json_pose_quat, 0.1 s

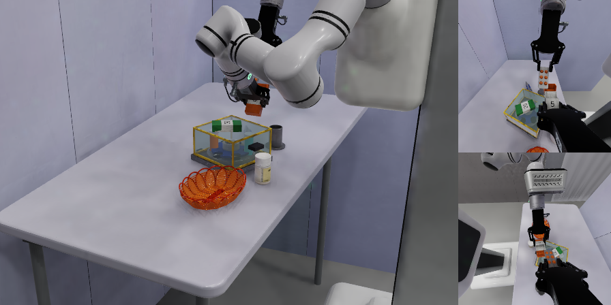R 284 -41 264, 7 42 -91, 100 -4 6, 29. L 263 38 188, 4 -77 -63, -100 -4 -1, 36. Camera -151 1232 592, 34 -85 -39, -93 -37 1
{"right": {"position": [0.284, -0.041, 0.264], "rotation": [0.129, -0.699, -0.682, -0.173], "gripper": 0.029}, "left": {"position": [0.263, 0.038, 0.188], "rotation": [0.295, 0.651, -0.627, 0.311], "gripper": 0.036}}

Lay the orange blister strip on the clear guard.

{"right": {"position": [0.270, -0.067, 0.196], "rotation": [0.215, -0.723, -0.577, -0.313], "gripper": 0.024}, "left": {"position": [0.228, 0.072, 0.151], "rotation": [0.244, 0.670, -0.655, 0.250], "gripper": 0.029}}
